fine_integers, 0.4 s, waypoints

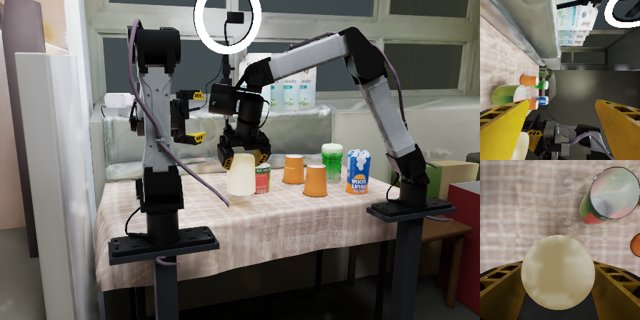R 205 70 116, 39 0 -92, 3 -100 1, 70. L 348 142 227, 42 -91 -1, 2 0 100, 93. Camera -745 411 353, 92 -33 -22, -33 -94 0
20499,6974,11552,30695,432,6306,7043,34830,14233,22684,15529,3582,3215,9274

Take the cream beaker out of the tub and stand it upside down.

20856,7080,9757,30511,44,6535,6744,34833,14229,22665,15520,3593,3202,9400
